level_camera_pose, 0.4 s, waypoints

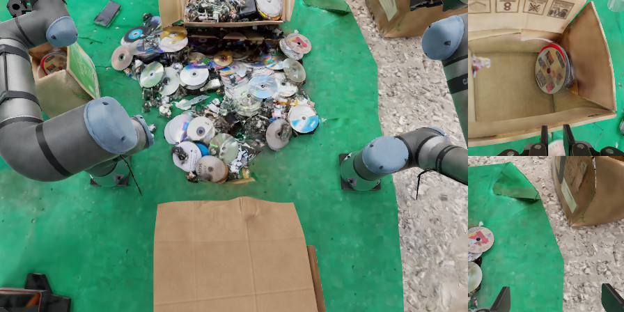R 543 688 660, 2 88 48, 100 0 -4, 88. L -599 846 694, -35 92 16, -15 -22 96, 18. Camera 1125, -1 95 30, 100 1 0
R636672415502588548600500496088 L350711424465592516485478596018

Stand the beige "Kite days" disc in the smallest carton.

L401712426467591525525483595018
